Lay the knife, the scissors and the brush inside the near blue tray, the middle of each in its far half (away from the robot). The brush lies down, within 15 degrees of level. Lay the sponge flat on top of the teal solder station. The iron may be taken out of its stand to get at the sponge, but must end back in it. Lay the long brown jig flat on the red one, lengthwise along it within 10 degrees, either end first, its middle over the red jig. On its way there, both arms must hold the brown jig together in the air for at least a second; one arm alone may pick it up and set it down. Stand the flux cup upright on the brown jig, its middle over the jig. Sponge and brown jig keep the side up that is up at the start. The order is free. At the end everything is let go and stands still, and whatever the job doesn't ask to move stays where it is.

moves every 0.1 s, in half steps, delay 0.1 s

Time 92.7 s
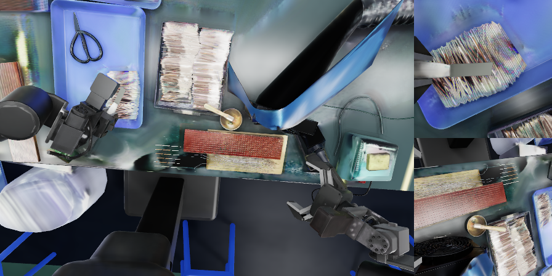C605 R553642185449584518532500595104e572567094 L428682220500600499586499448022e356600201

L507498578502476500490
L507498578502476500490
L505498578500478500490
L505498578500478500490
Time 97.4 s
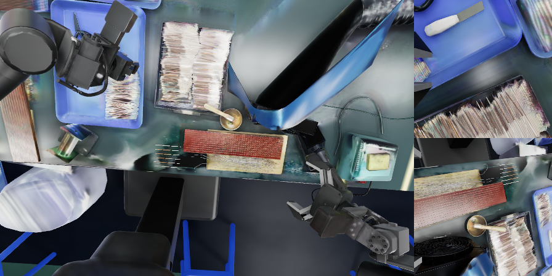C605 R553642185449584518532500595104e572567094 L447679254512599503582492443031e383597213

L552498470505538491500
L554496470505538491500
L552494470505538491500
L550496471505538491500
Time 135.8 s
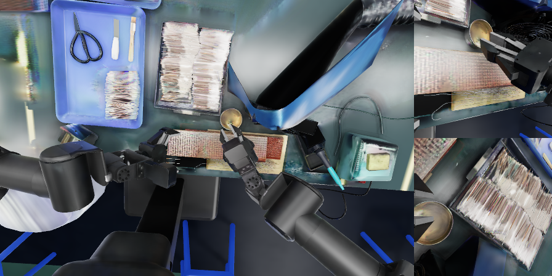C605 R515682207472582549586499551023e584581140 L482671194564577496494499400104e369628187

R496504501498508500500 L490494503e487486508
R492502501500506502500 L489496506
R494502501500506500500 L490496503
R496504499500506500500 L492496503
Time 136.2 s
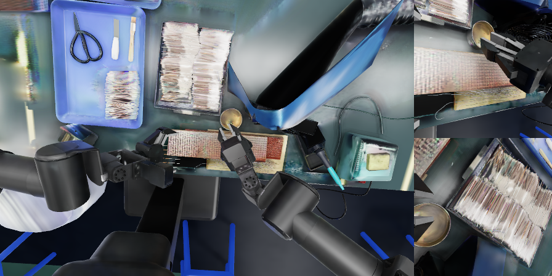C605 R514682207474582550588499547023e583581142 L480671194564577496494499400104e367627188

R494502501500506502500 L492496503
R496504499 L492496503
R496502501500506500500 L492494503
R496502501500506500500 L492494503
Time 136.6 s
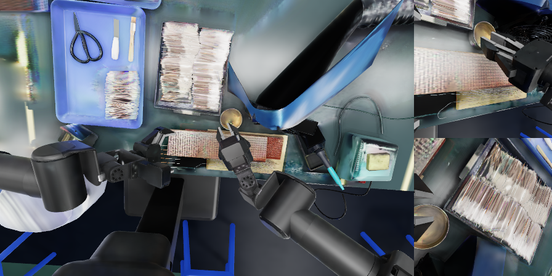C605 R513682208476582552590499543023e583582144 L479670194564577496494499400104e366626188

R494504499498506502500 L492496503
R496504499500506500500 L492496503
R496504501500506500500 L492494503
R496502499 L492494503
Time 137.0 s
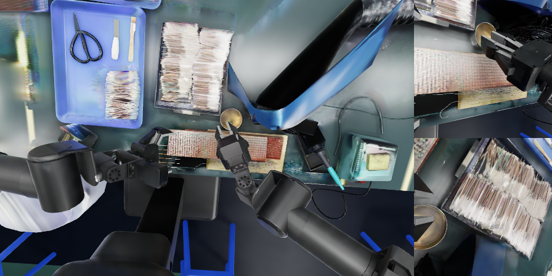C605 R512682209478582553592499539023e583583145 L477670194564577496494499400104e365626187

L494496503
hold
hold
hold
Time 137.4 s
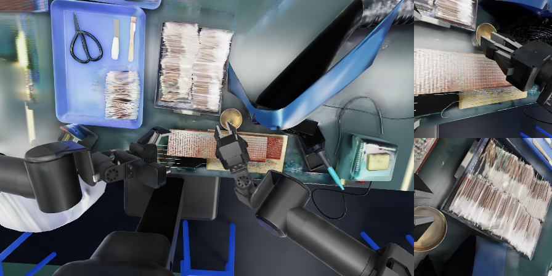C605 R512682209478582553592500539023e583583146 L476669195564577496494500400104e364625187

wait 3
R499510504
R495516507
R497520507
R497518507
R499516506
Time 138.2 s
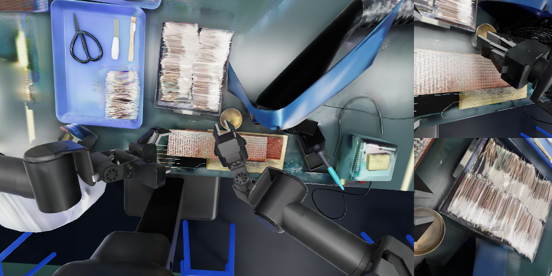C605 R511685210478582553592500538023e582584149 L476669195564577496494500400104e364625187

R497514507
R499514506
R499512504
R499512504
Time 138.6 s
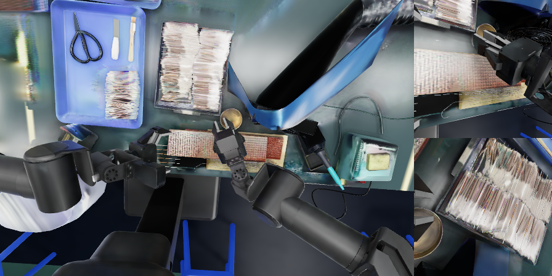C605 R510687211478582553592500538023e581586152 L476669195564577496494500400104e364625187

R499510504
R500506502
R500506502
R500508502
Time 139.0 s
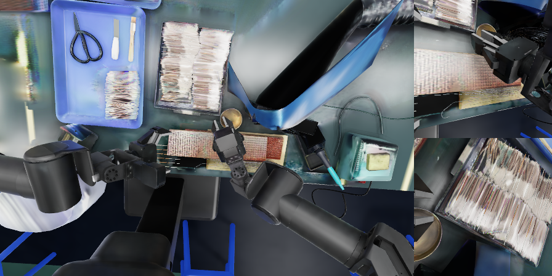C605 R510689212478582553592500538023e580587154 L476669195564577496494500400104e364625187

R502508500
R502508500
R500508500
R500508500
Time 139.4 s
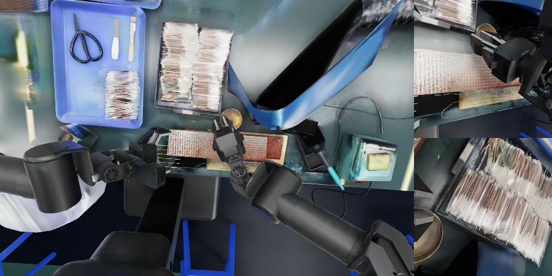C605 R510690212478582553592500538023e580587155 L476669195564577496494500400104e364625187

R502510500
R502510502
R500508502
R500508500
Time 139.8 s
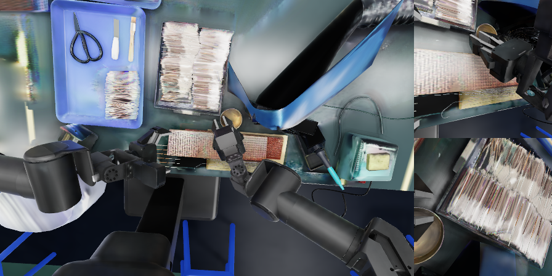C605 R510692212478582553592500538023e580588156 L476669195564577496494500400104e364625187

R500506500
R500504500500502500477
R500502502500502500477
R500502500500500500487
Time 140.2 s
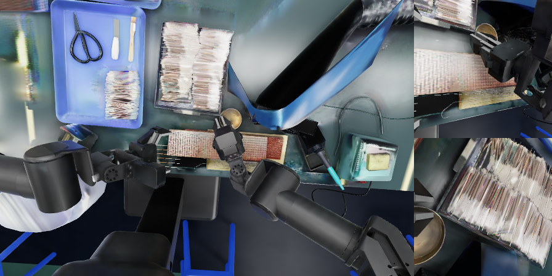C605 R510693212478582553593500537009e579588156 L476669195564577496494500400104e364625187

R498502500500498500495
R500502500500500500495
R500500500500500500495
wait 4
R500490500
R500478500
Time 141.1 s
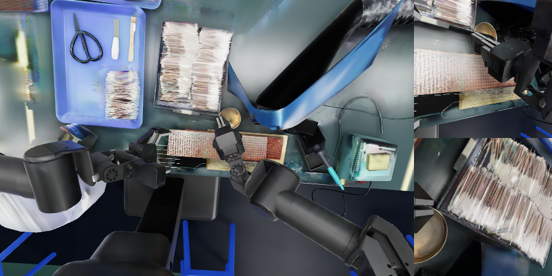C605 R510693212478582553593500538006e580588156 L476669195564577496494500400104e364625187

R500466502
R501464506
R501464506
R501464506
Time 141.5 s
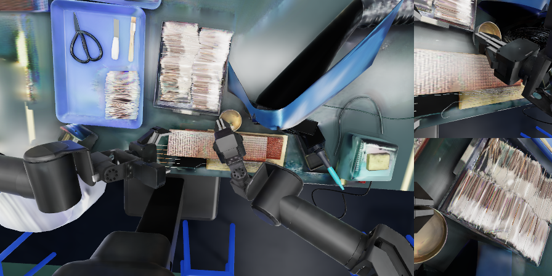C605 R510688211478582552592500538006e581586153 L476669195564577496494500400104e364625187

R499464506
R499466508
R499476496
R497484482502498500495
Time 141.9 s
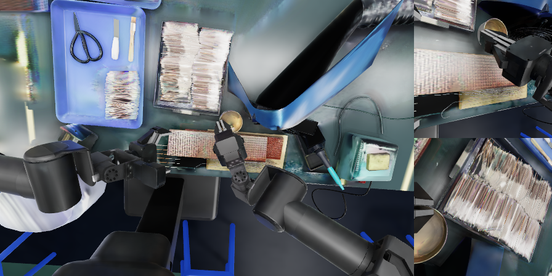C605 R510682211478582552593500538006e582584149 L476669195564577496494500400104e364625187

R496490472
R498492472
R498492472500498500495
R498492470
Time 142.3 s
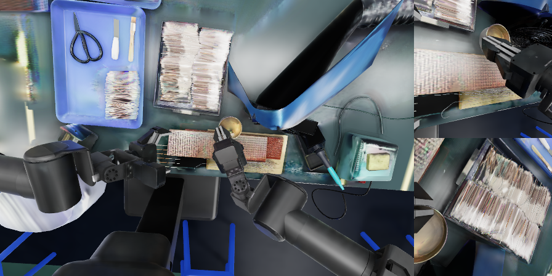C605 R509680206478582553592500539006e583583145 L476669195564577496494500400104e364625187

R496492470
R497496482
R497500482500498500495
R499502478
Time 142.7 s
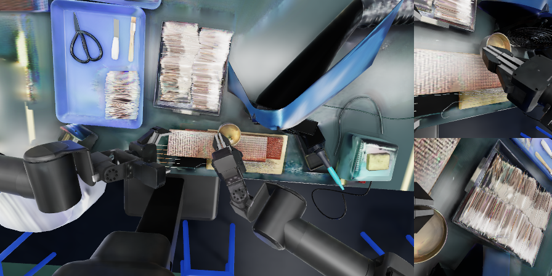C605 R509679201477582552591500541006e583582141 L476669195564577496494500400104e364625187

R498504472500498502495
R496502474
R497502476
R497502480500500500495
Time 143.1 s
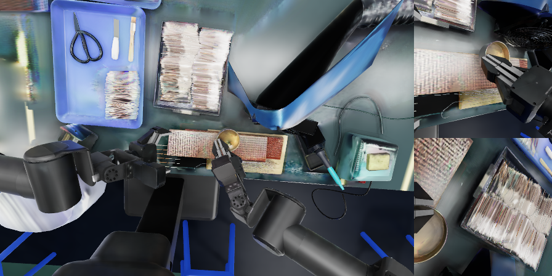C605 R508680196476582552591500542006e584582138 L476669195564577496494500400104e364625187

R498502484
R498500486500498500495
R498500486
R498500486
